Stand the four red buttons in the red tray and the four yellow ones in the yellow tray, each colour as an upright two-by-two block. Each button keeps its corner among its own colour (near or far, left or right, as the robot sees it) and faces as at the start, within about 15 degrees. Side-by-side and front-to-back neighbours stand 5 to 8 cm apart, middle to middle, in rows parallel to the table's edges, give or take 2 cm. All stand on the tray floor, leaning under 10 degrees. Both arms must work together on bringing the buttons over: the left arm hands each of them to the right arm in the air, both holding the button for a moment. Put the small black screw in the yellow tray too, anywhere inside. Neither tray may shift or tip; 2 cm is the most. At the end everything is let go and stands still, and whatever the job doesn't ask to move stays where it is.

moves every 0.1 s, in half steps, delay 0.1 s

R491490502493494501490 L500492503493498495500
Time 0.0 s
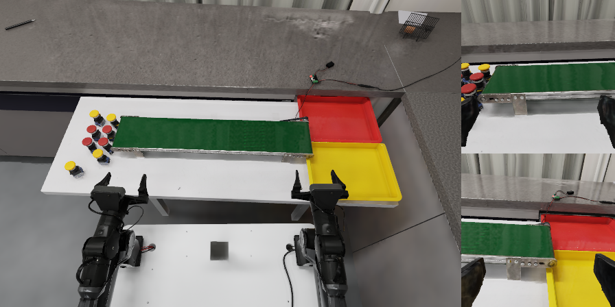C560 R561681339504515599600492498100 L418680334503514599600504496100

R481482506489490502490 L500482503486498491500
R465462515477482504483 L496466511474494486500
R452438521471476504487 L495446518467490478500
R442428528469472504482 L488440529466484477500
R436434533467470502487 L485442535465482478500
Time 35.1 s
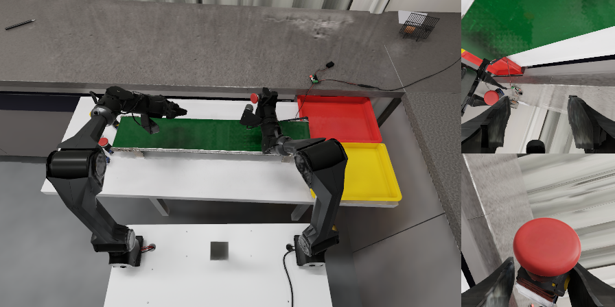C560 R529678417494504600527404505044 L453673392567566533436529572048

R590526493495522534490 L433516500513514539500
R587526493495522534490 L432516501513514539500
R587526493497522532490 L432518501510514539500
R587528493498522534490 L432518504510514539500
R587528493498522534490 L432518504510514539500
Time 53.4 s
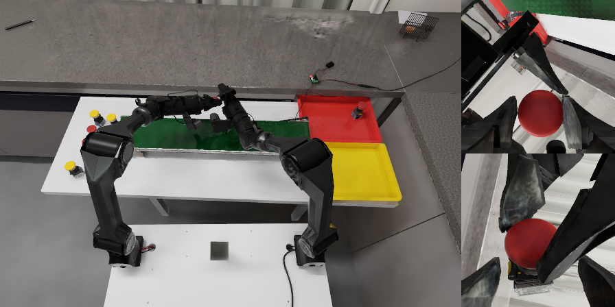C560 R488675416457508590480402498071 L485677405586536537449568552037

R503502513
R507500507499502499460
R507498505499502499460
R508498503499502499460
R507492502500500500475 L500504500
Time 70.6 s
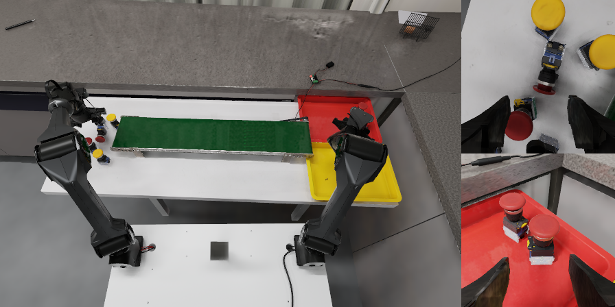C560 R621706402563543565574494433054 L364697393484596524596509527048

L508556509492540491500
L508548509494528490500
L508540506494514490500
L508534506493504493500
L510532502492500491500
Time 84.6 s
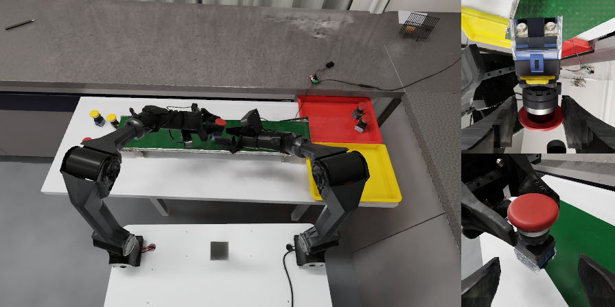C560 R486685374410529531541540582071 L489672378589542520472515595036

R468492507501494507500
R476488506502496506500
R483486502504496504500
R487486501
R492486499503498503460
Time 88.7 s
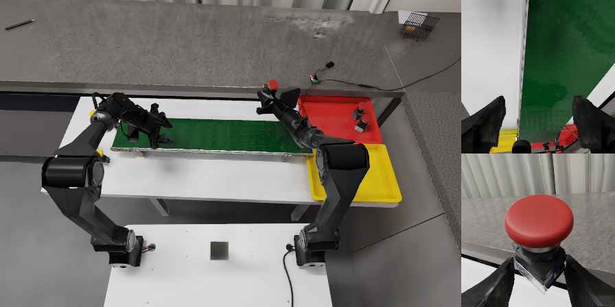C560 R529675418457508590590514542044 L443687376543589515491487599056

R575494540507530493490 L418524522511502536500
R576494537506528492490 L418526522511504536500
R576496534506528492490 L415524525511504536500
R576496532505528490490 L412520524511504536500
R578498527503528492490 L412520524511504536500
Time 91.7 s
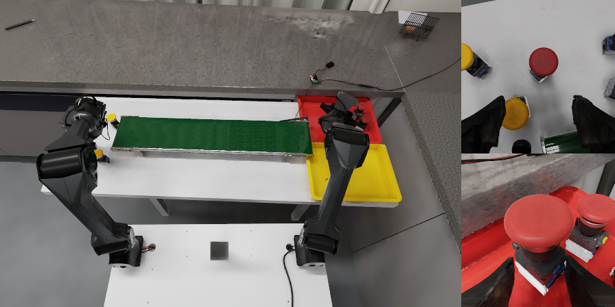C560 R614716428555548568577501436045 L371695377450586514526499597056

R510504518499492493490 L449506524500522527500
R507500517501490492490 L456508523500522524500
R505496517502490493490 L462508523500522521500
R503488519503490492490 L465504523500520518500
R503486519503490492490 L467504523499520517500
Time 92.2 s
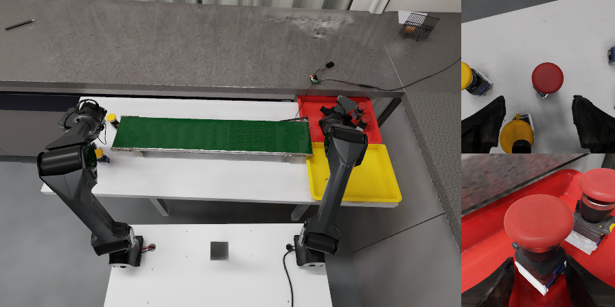C560 R616722428555551566577501436045 L367698377446583515528501596056

R503484519502490490490 L472506522499518517500
R502486517502490490490 L473504521500518516500
R499488514502490490490 L473500521500518516500
R501490513502490490490 L475496523500520516500
R499490511501488492490 L476494521500518516500
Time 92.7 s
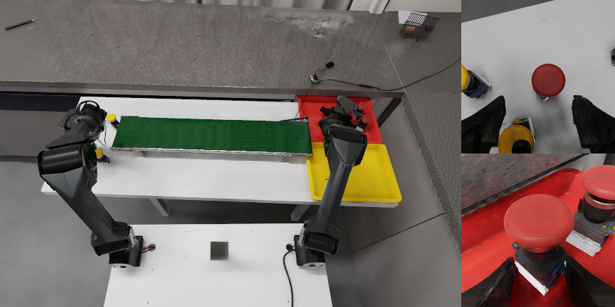C560 R616722429555549567577502436045 L366700377446583515529501596056

R496490511501488492490 L476494521500518516500
R498490510499490493490 L476494521500518516500
R498490510499490493490 L478494517499516514500
R498490510498490491490 L484494512499512511500
R497490508499490493490 L487494506498508510500
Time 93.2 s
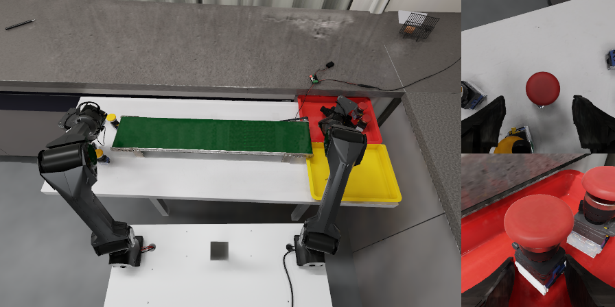C560 R616722429555549568577502436045 L364700379443580519534502594056

R497490508499490493490 L493494504500506506500
R497490508500492494490 L496496501
R497492505
R500492503
R501492501
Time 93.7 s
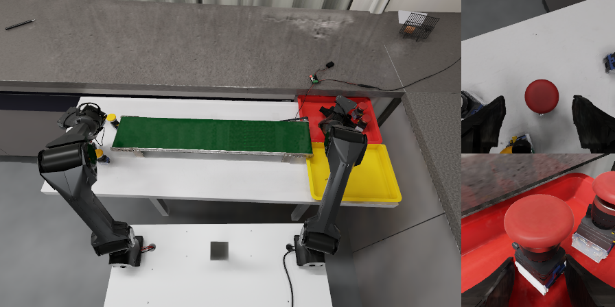C560 R616722430553548570580499440045 L363699380442579520536503593056

R501494499
R501494499
R501494499
R503494500
R503496500
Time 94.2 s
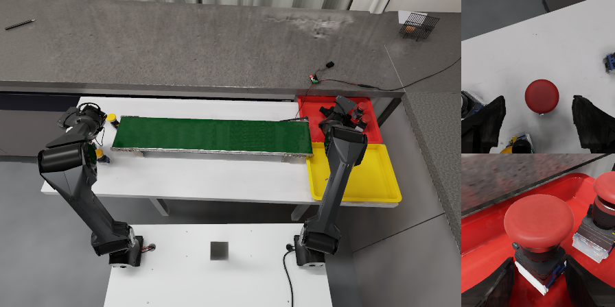C560 R616722430553548570580499440045 L363699380442579520536503593056

R501496499
R500494500
R500496500
R501496501
R501496501
R500496500
R500496500
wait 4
R499502501 L496508498
R499506501 L492518499
R499506501 L487526501
R499504501 L486530502
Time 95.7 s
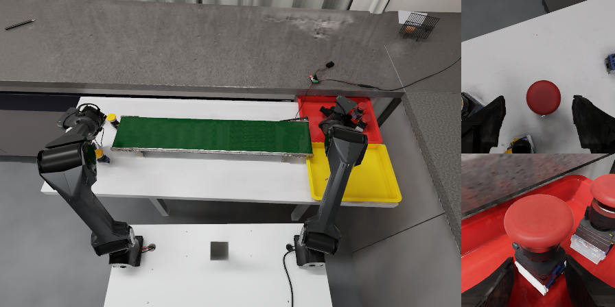C560 R616722430554547570580499439045 L362700380442579521537503593056

R499506501 L487534503
R499506501 L490530504
R499506501 L491528502
R499506501 L493526501
R499506501 L493526501
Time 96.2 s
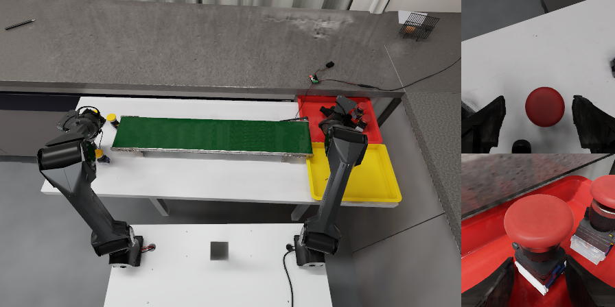C560 R616722430554547570580499439045 L360704380442578521537502593056

R500504500 L496524501
L496522501
L497518500
L499514499
L499512499
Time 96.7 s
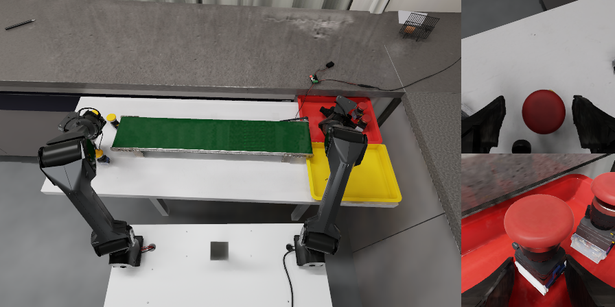C560 R616722430554547570580499440045 L359706381442578522538502592056

L500510497
L499508499
L499504499
hold
hold
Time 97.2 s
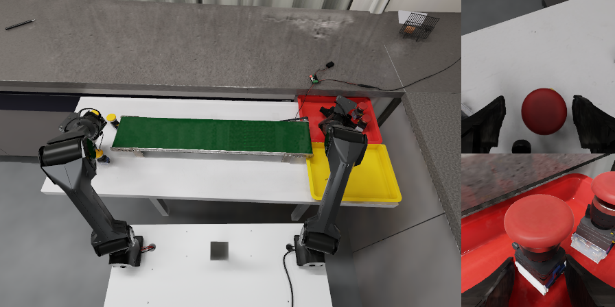C560 R616722430554547570580499440045 L359708381442579521537502593056

hold
R500500500500500500514 L499500499499498501466
R500500500500500500513 L499500499499498501466
R500500500500500500510 L500498500500498500481
L500498500500500500486
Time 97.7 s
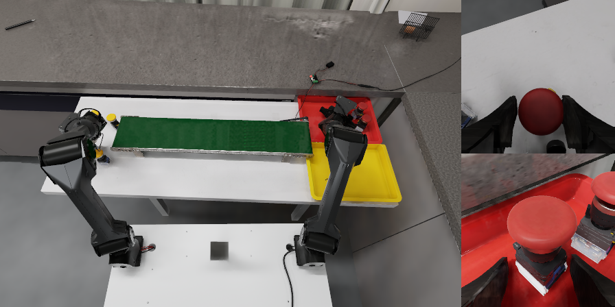C560 R616722430554547570580499440056 L359708381442579521537502593037

L500498500499500501486
L500498500499500501486
R500490500 L500486500
R500480500 L500472500
R492474491 L504448502502500496490
R485468484 L507426505505500493490
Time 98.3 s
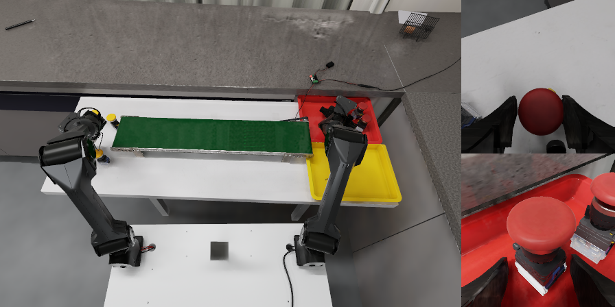C560 R616721430554547570579499439056 L359706380442579519536505593037

R471460467 L521414508510496481490
R462458454 L531414508516494470490
R454454448497496497500 L546424510517490461490
R451452447499492490500 L559434515518490457490
R446456451500482482500 L570444518520488456490
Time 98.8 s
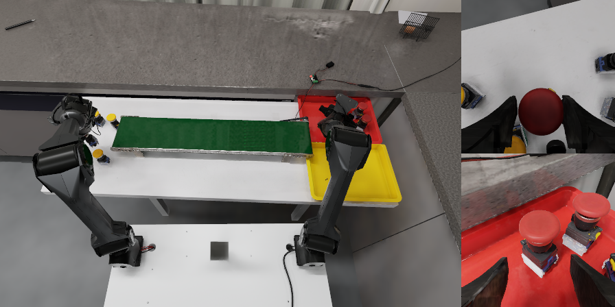C560 R610711422554546571580498440056 L365692380457589518529494596037

R440460454500474473500 L575450524521488457490
R433464460500470470516 L579456526521484457490
R430466466501468467516 L582462526520484459490
R427470471501468467507 L586468528520482459490
R424472474499470466500 L590470530520480459490
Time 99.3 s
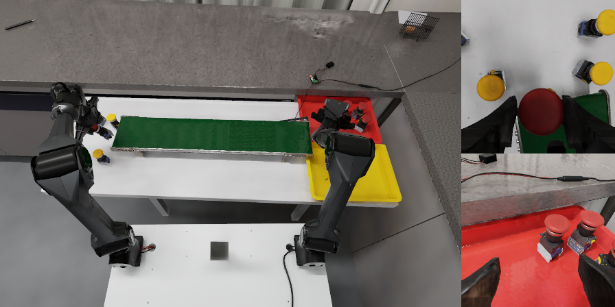C560 R597701414546535582589481458071 L379686382481596520513482598037

R422476478499472466500 L593474533518478457490
R422480481498472464500 L594476534518476457490
R420484482499472463500 L596478533517474456490
R422486484498472462500 L596478533514474456490
R420488485498472462500 L599476533513474454490
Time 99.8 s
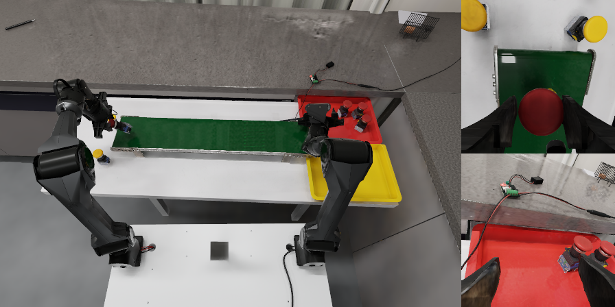C560 R581695411534525591589461478071 L395684385501597523491478597037

R422490484498474462500 L600476532513474454490
R422490484498476462500 L600478532510474454490
R422490484498476462500 L602480530509474452490
R423490485498476462500 L603480529506472452490
R423492485498476462500 L603482529504472451490
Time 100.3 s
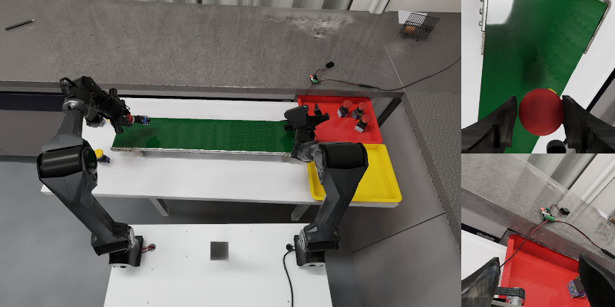C560 R564690410520518596579439495071 L411682389521594526470481593037

R423492485500478460500 L605484528502472451490
R423494485500478460500 L603486529500470449490
R423494485500478460500 L603486532499470448490
R424494484501480459500 L603488532499470448490
R423494485502480460500 L603486532498470446490
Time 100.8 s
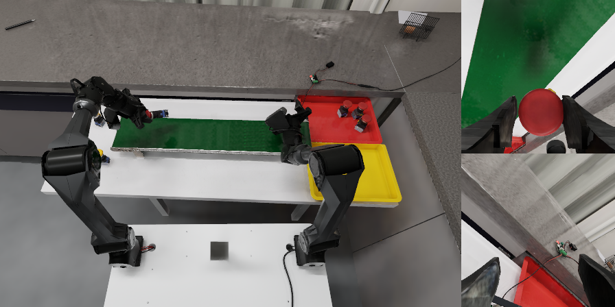C560 R547685408505513599560420508071 L428681392539588527452494587037

R426496486502480460500 L603484532496470445490
R429496486504482462500 L601482533495468446490
R427494487505482461500 L601480533494468444490
R424492487508480461500 L601478533491470444490
R424488490509480462500 L600476532489470443490
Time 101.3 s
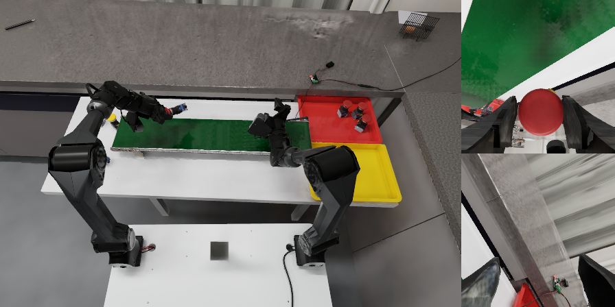C560 R530682405491511599534407513071 L445681395557577529440514579037

R424486492511480464500 L599474530489470443490
R421484492512478462500 L599472530488470441490
R420486491512476462500 L597472531485472441490
R418490489512476462500 L596470530484472439490
R418492492512476462500 L595468528482474441490
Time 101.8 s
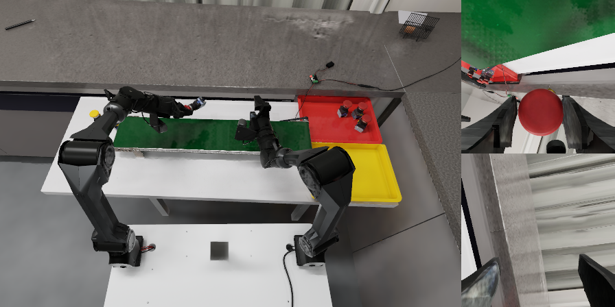C560 R514677403476506597508401508071 L463681399572562532438537569037

R421494495514476464500 L589466528482476441490
R445502498509482474500 L565466522487480452490
R452510503507484478500 L555466520488482457490
R456516507504486480500 L551464519488484460490
R455518510503488482500 L551464519490484461490
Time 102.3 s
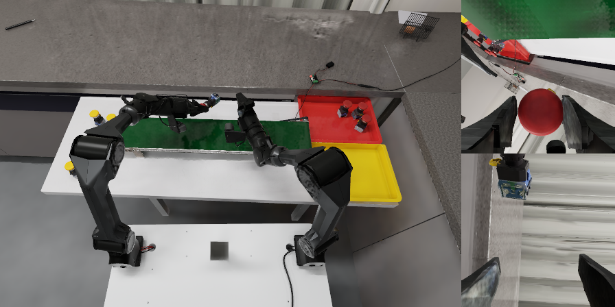C560 R501672403462502592491400498071 L475681402581548533442556559037

R462520512501490486500 L547462517492486464490
R471520515499494490500 L540460515495488470490
R478522514499496493500 L533458513496490471490
R481520514499498493500 L530458513496490474490
R487520512498500494500 L525456513499492477490
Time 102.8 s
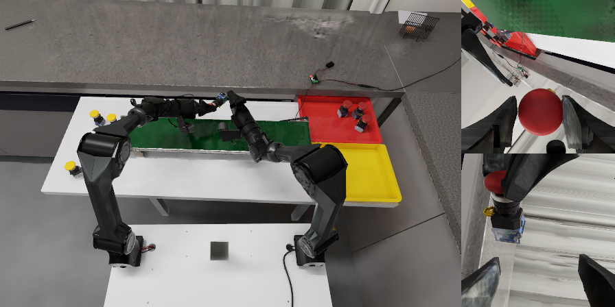C560 R495672405457502590485401495071 L481682403583543534445563555037

R489520512 L523454514500492479490
R489522515 L526452514500492479490
R490522516 L528452513499492477490
R493522514 L523452511499492477490
R497522508 L518452511499490477490
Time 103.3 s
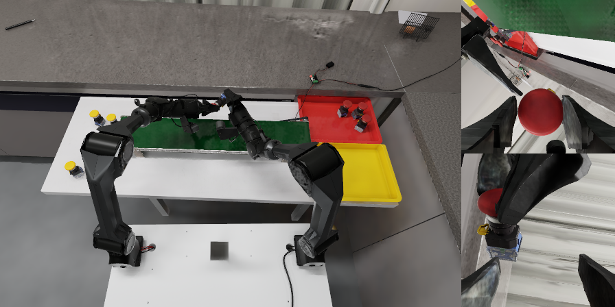C560 R493672407456503590483402495071 L483683403584543534446563555037

R500520506 L513452512498490480490
R501520504 L512452511498492480490
R501520504 L514452509498492480490
R501518504 L512452508500492479490
R501514504 L511456506500494482490
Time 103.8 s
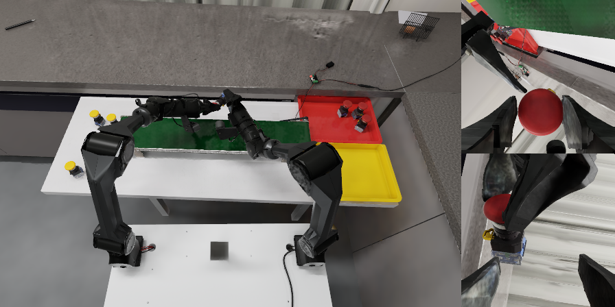C560 R493673407456504590483402496071 L484681404584541535446565554037

R500508503 L508462506500496484490
L505470503501498489490
L504478499501498492490
R501496501 L503486497
R500496500 L503494497
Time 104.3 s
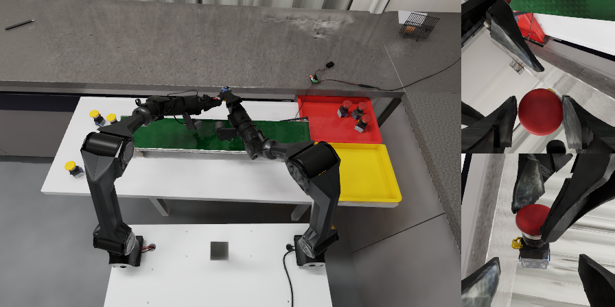C560 R493675408457505590483402497071 L485677406585535538449568552037

L502502496
L500506497
L499506499
L499506499
L499504499
L500504500
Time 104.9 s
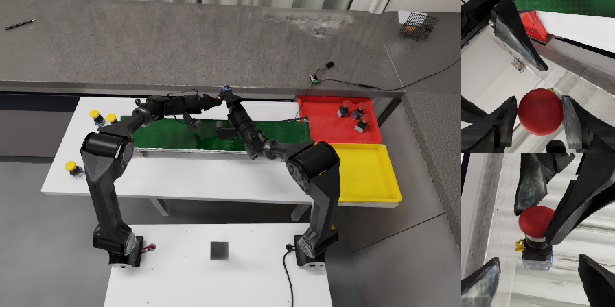C560 R493674408457504590483402497071 L485677405586535538449568552037

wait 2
R496500520503500503500
R491500538505498506500
R484498546508498509500
R486498544508498509500
R489496536504498507500
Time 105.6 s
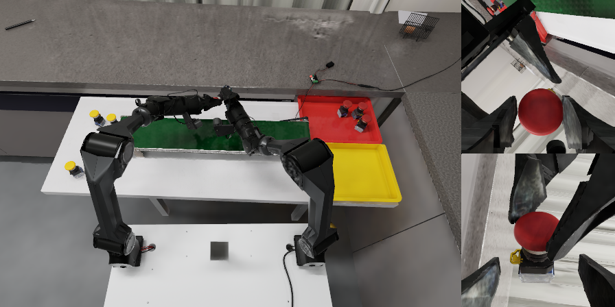C560 R490675414456500590486401493071 L485677405586535538449568552037

R492494531
R497494521
R499498514
R501500507499500499460
R504500504499500499460
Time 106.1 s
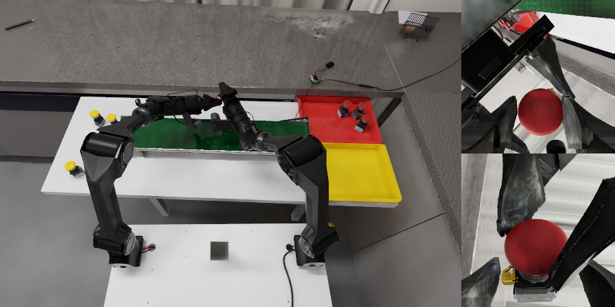C560 R488675418456497590488401491056 L485677405586535538449568552037

R504498502499500499460
R503488500501500501473
R503488500501500501473
R503488500501500501473
R503488500 L500502500501500501514
